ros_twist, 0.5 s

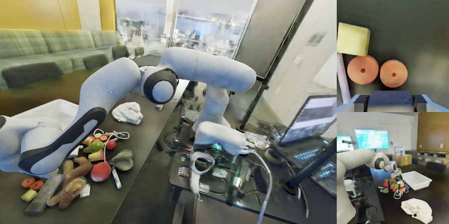R 619 468 38, 16 -13 -98, 97 20 14, 46. Camera 99 640 587, 16 -83 -54, -95 -28 14

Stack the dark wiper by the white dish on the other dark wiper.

twist: {linear: {x: -0.022, y: 0.004, z: 0.111}, angular: {x: 0.00, y: 0.00, z: 0.00}}
gripper: {position: 0.041}
